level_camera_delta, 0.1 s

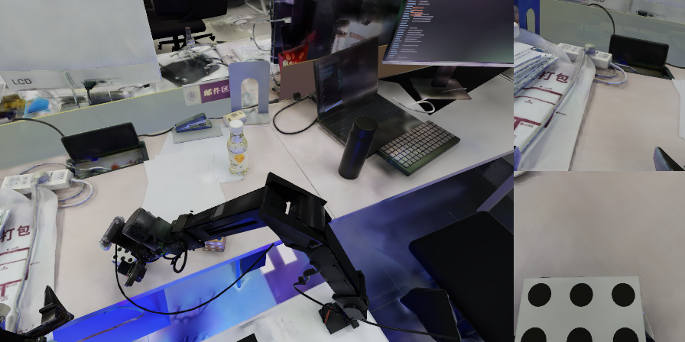R -307 694 331, -70 70 14, 21 1 98, 56. L -437 593 186, -44 13 89, 88 -15 45, 88. Camera 750, 1 75 66, 100 -1 0

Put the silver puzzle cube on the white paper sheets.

R492505493501499502459 L500500500
